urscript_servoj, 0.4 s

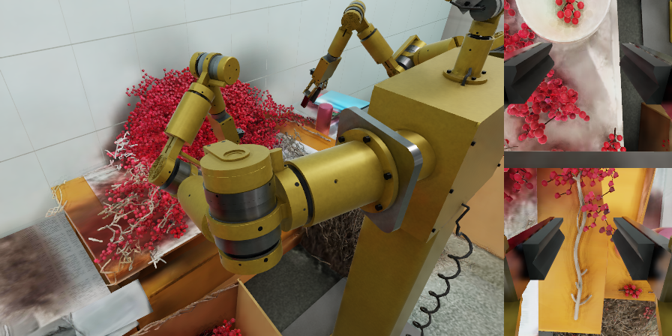R joints -34 54 72 -93 37 117 24, 592 -365 131, 38 0 -93, 8 -100 3, 45. L joints 17 86 -44 -79 -64 112 22, 435 134 112, -1 -27 -96, -99 12 -3, 61. Camera -253 667 767, 61 -52 -60, -65 -76 0
servoj([-0.6013, 0.9401, 1.2631, -1.6163, 0.6503, 2.0368, 0.4102]) # right
rq_move(128) # right
servoj([0.2971, 1.4955, -0.7760, -1.3763, -1.1216, 1.9580, 0.3810]) # left
rq_move(83) # left

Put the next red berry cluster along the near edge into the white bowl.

rq_move(127) # right
servoj([0.3195, 1.2162, -0.7706, -1.6893, -1.3250, 2.1807, 0.5859]) # left
rq_move(79) # left
